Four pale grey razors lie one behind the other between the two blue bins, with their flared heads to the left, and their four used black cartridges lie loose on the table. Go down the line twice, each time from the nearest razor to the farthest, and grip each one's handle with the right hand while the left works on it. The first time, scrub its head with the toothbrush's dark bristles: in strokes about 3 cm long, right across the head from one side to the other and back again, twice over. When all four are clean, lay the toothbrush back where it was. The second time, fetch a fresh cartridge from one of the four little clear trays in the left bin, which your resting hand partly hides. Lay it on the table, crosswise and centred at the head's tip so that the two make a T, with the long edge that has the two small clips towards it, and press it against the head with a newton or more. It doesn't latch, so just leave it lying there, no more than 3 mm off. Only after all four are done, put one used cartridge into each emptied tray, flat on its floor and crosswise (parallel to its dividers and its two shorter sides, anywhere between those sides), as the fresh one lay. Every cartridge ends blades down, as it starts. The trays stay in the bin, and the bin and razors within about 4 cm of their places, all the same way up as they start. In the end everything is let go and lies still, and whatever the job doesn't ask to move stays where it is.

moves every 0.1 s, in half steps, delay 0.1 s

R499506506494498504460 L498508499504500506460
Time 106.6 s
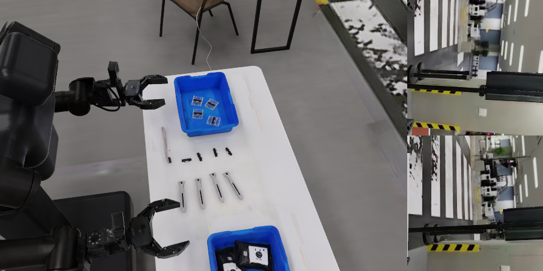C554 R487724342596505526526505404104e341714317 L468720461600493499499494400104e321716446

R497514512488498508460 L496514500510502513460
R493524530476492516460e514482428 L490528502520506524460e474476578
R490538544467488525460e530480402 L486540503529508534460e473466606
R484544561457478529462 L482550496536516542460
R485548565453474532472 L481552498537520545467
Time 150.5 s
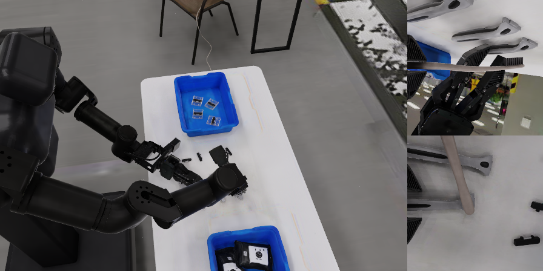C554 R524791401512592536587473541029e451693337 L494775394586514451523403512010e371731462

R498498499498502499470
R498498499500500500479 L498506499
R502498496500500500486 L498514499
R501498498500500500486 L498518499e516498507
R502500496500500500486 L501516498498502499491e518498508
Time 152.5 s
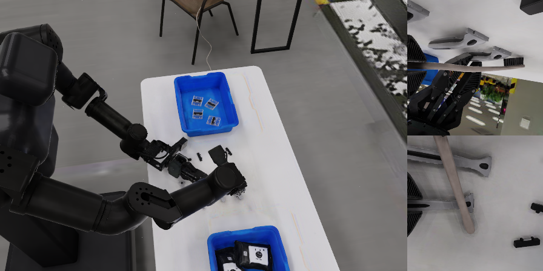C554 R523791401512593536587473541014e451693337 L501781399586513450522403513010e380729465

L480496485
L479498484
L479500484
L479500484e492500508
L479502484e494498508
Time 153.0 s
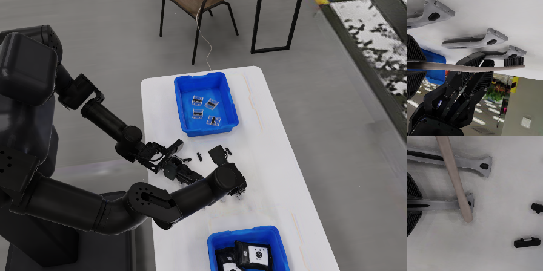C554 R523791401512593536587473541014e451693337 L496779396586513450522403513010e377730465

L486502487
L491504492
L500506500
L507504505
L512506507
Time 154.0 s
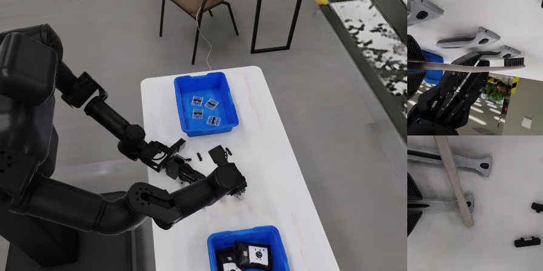C554 R523791401512593536587473541014e451693337 L499780397585513450522403513010e380729466

L509508508
L504504502
L494500493
L486496487
L481494483
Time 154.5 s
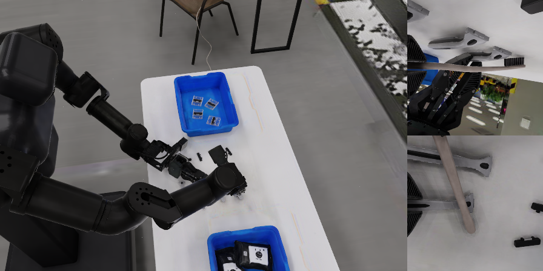C554 R523791401512593536587473541014e451693337 L500781398586513450522403513010e381729466

L479496484
L478498486
L479500484
L479500482e493500506
L479502484e495500507
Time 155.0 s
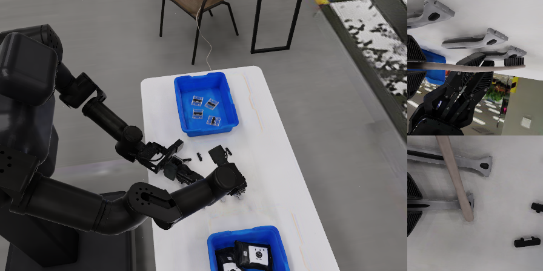C554 R523791401512593536587473541014e451693337 L497779395586513451522403513010e378729466

L484502486
L491504492
L493504495
L493504495
L493506495
L493506495
L493504495
L493504495
L493504495
L493506495
L493506495
L495504496
L495504496
L495504496
L495504496
L495504496
L495504496
L495504496
L495504496
L496504498
L496504498
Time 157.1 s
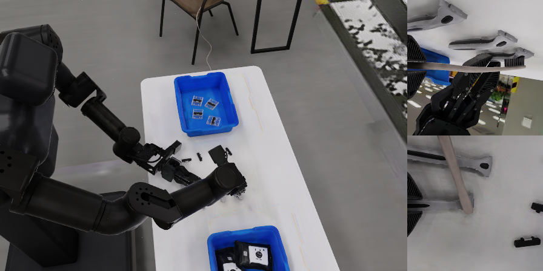C554 R523791401512593536587473541014e451693337 L495779394586513450522403513010e377729467

L493502497500504500491
L487500494498506499491
L490500493
L495502496
L504502502
L512502507
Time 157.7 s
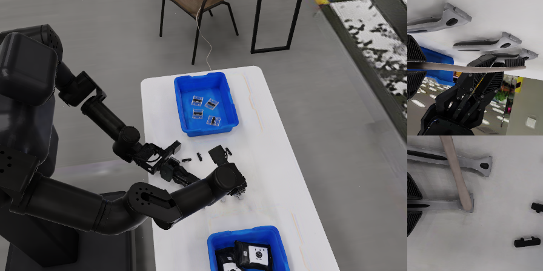C554 R523791401512593536587473541014e451693337 L494779393584512448522403513010e378729468

L519502512
L521504518
L522506520
L523508521
L523508521
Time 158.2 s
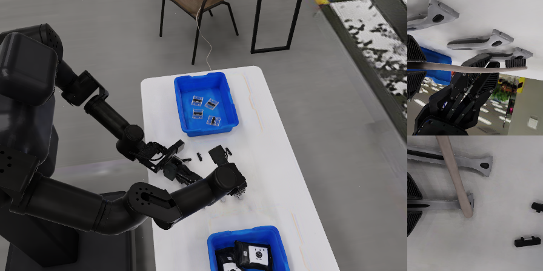C554 R523791401512593536587473541014e451693337 L497780395584512447522403513010e380728468

L523508521
L517508516
L510506511
L498502504
L492498499
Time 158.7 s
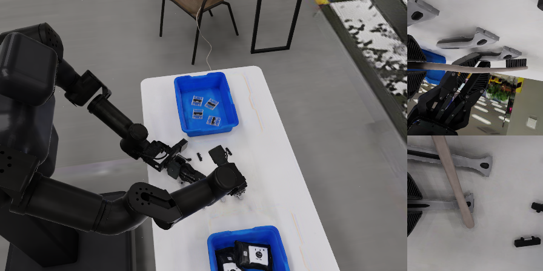C554 R523791401512593536587473541014e451693337 L500780397584512447522403513010e382728467

L485496494
L482496490
L482496490
L482498490
L483500488
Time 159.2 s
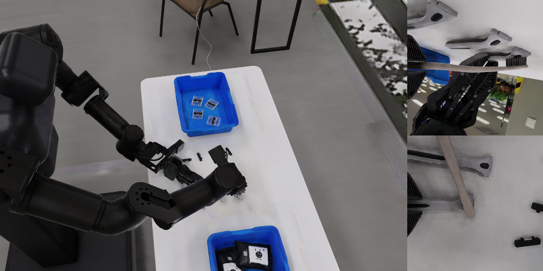C554 R523791401512593536587473541014e451693337 L496779395584512448522403513010e379729467

L481502488
L488500493
L495500496
hold
hold
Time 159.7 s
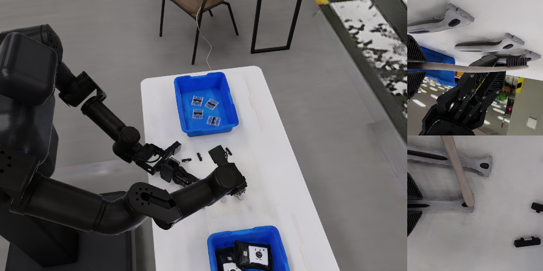C554 R523791401512593536587473541014e451693336 L494779393584512448522403513010e377729468

hold
R500500500500500500516 L499488502502500501491
R500500500500500500516 L498474504504502500491
R500494500500500500514 L489458515514502497491
R500488500500500500506 L485446529527504494491
R501478498 L466452542545510491491
R502472496 L455460552560516492491
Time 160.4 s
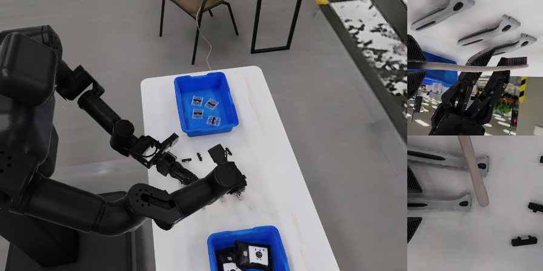C554 R523789401512593536587473541029e452693335 L488774397582524447522403490010e373724478

R503472499 L444474558567522492491
R503476499 L443478560570528489491
R495486496 L446488564569534491491
R488494493501504503500 L451486562569540493491e505428579
R464500488501508507500 L457486564567544492491e511424570
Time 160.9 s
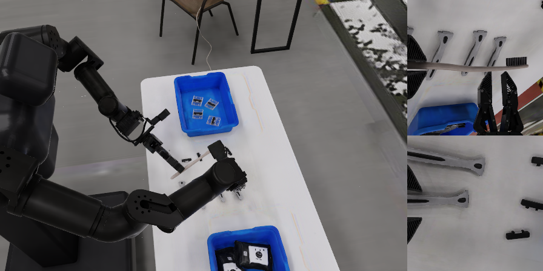C554 R522784401512592536587473540029e452691328 L471774414568555452507430429010e371709500

R443502486502510510500 L464486567564548493491
R418502482503512514500 L470490570561552496491
R407502479502516516500 L472492569558556497491
R399500477502516516500 L478494569554558497491
R397500477502516516500 L481496568550562500491
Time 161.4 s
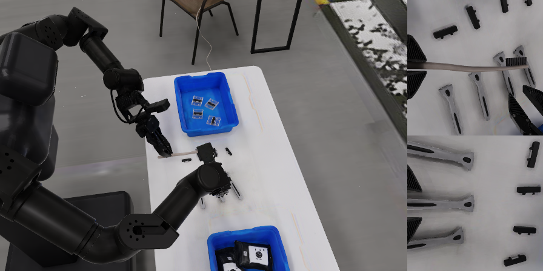C554 R502784396505593536595484528029e448693314 L459776432547579461465477409010e377692512

R399500477501516518500 L487498571547564503491
R399500477501516518500e460524452 L490498572544566504491
R409500480502516516500e461526459 L493500571537568505491
R416502483503514514500 L494502563533568510491
R442500488500510509500 L495508561528564510491e530480500
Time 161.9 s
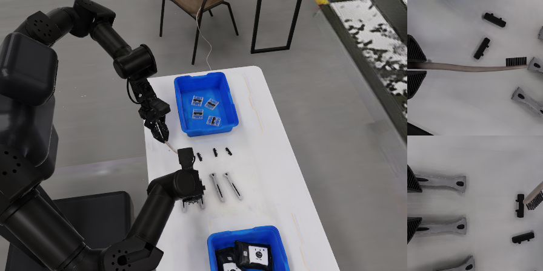C554 R481784392498593537599496515029e441697304 L454779449523593472421501438010e385685514

R463500490499506506500 L496510555523562512491
R485500495 L492524544515548511491
R495502496 L499530537510534507491
L499536522507518505491
R502502496 L505534509501508503491
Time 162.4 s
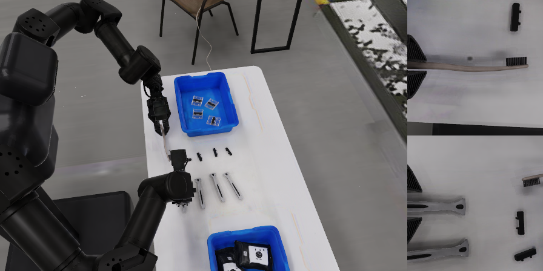C554 R474784390496593537599500512029e438698301 L452786462504598483402500478010e391682514

R502502496 L504524500
L502518501
L505508498
L505504498
L505498498
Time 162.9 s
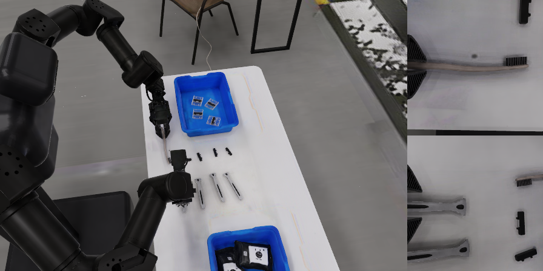C554 R474784390496593537599500512029e438698301 L452791462503598482402499480010e392684513

L505498498
L505496498
L505496498
L505496498
L505496498
L504496500
L504496500
L504498500
L504498500
L504496500
L503496499
L503496499
L504496502
L504496500
L503496499
L503496499
L504496500
L504496500
L503496499
L503496499
L504496500
L504496500
L503496499
L503496499
L504496500501500498516
L504496500501500498516
L503496499500500500514
L503496499500500500506
